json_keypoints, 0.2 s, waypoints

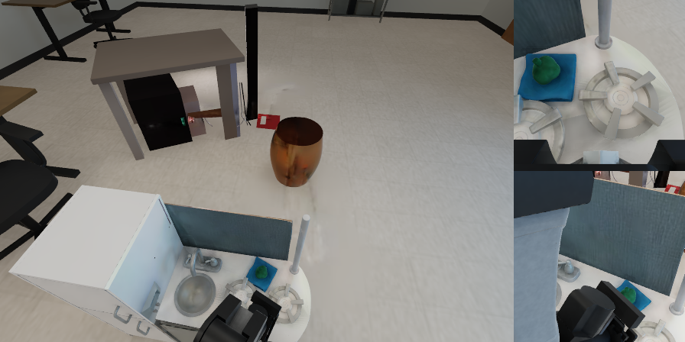R 246 -106 55, 66 -31 -69, -43 -91 0, 33. Camera 38 -109 1031, 68 8 -73, 12 -99 0
{"arm": {"points": [166.9, -69.1, 136.9, 257.2, -82.2, 54.6, 234.6, -130.5, 54.6]}}

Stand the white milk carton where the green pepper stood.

{"arm": {"points": [186.3, -75.9, 169.5, 276.9, -94.6, 90.0, 258.4, -133.6, 90.0]}}
